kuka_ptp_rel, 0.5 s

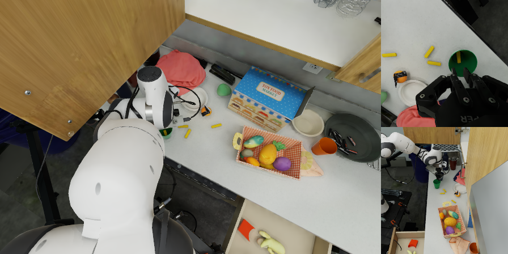R joints 26 20 12 -117 -7 137 -8, 481 361 310, 0 -1 -100, -76 65 -1, 24. Camera 279 62 1053, 31 24 -92, 61 -79 0

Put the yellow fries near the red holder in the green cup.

PTP_REL {A1 -0.12, A2 1.63, A3 -4.74, A4 0.89, A5 1.55, A6 1.09, A7 14.65}
GRIP(34.8)
